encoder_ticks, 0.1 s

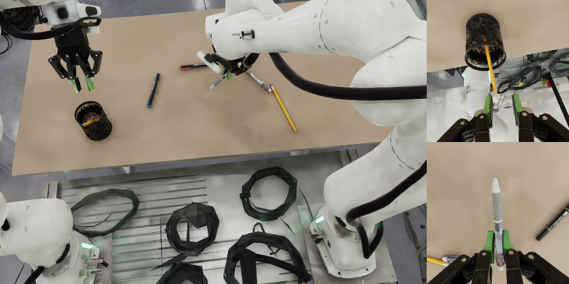R joints 6 2 24 -129 9 134 -107, 458 -124 78, -2 13 -99, 75 66 7, 10. L joints 2 -1 -15 -112 -10 77 -7, 367 273 198, -60 -3 -80, -7 -99 9, 26. Camera -238 -21 1001, 45 -3 -89, -11 -99 -2
2112,2071,2319,581,2154,3570,827,10,2070,2042,1874,769,1937,2925,1970,26

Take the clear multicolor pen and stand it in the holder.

2112,2047,2318,560,2194,3577,847,0,2065,2034,1871,771,1910,2937,1984,36
